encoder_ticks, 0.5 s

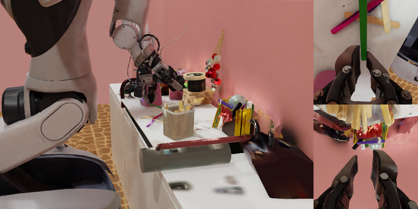R joints 29 -94 -69 -127 -56 -13 61, 389 -170 171, 68 -19 -71, 27 96 0, 20. L joints 7 -64 42 -98 9 5 -28, 339 91 49, 9 -26 -96, -94 -35 0, 8. Camera 49 -1295 466, 22 93 -29, 97 -23 0
2376,974,1258,603,1406,1899,2739,20,2130,1318,2525,936,2153,2110,1726,8

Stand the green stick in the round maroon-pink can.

2378,975,1258,601,1404,1898,2737,21,2110,1320,2520,922,2144,2103,1693,3
